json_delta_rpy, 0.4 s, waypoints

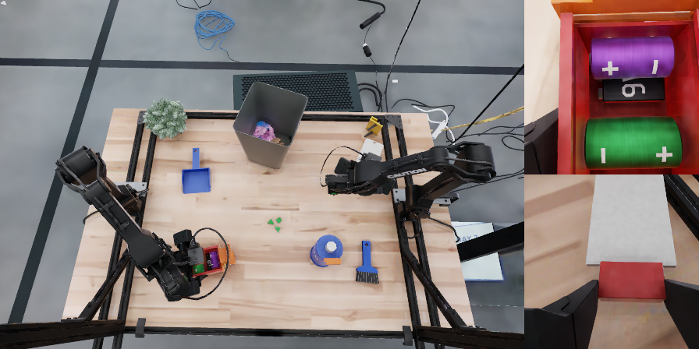R 128 -315 59, 61 -27 -75, -42 -91 -1, 44. L -182 201 53, 12 -47 -87, -97 -24 0, 72. Camera -312 22 1031, 40 0 -92, 2 -100 0

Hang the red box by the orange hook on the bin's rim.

{"right": {"position": {"x": 0.0, "y": 0.1, "z": 0.0}, "grip": 0.00}, "left": {"position": {"x": -2.7, "y": 11.5, "z": 2.2}, "rotation": {"roll": -0.3, "pitch": 0.2, "yaw": 0.1}, "grip": 0.39}}
